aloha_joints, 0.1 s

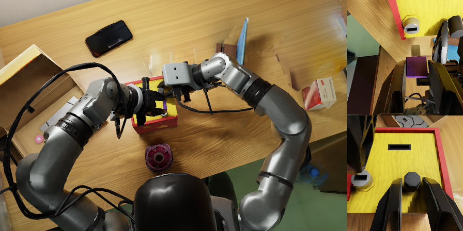R joints -89 -50 80 19 65 9 56, 316 4 139, -5 82 -58, 100 5 -1, 19. L joints -140 52 -128 -2 94 -15 51, 267 8 189, -4 -59 -80, 100 -5 -1, 21. Camera 97 10 942, 19 -3 -98, -15 -99 0
[-2.449, 0.915, -2.235, -0.039, 1.648, -0.259, 0.890, 0.26, -1.555, -0.867, 1.394, 0.326, 1.133, 0.156, 0.969, 0.23]

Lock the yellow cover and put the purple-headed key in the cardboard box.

[-2.449, 0.916, -2.235, -0.039, 1.648, -0.259, 0.890, 0.00, -1.557, -0.869, 1.392, 0.324, 1.135, 0.159, 0.969, 0.44]
